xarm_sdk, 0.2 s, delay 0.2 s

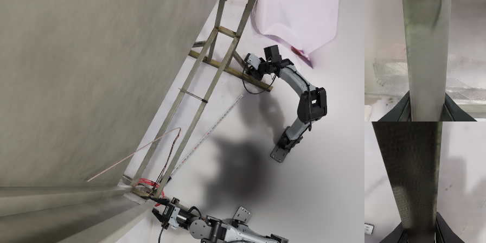R 372 -456 99, 55 6 -83, 12 -99 0, 22. L 393 344 451, 98 16 10, 16 -99 0, 26. Camera 334 236 1385, 13 -20 -97, -83 -56 0
right.set_servo_cartesian([371.7, -455.7, 98.9, 179.8, -33.9, 7.0])
right.set_gripper_position(191)
left.set_servo_cartesian([393.0, 343.6, 450.8, 0.3, -84.1, -171.0])
left.set_gripper_position(227)

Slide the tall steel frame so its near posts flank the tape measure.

right.set_servo_cartesian([328.6, -466.3, 96.5, 180.0, -29.0, -0.6])
right.set_gripper_position(0)
left.set_servo_cartesian([394.9, 318.2, 467.3, -7.1, -82.2, -170.4])
left.set_gripper_position(0)
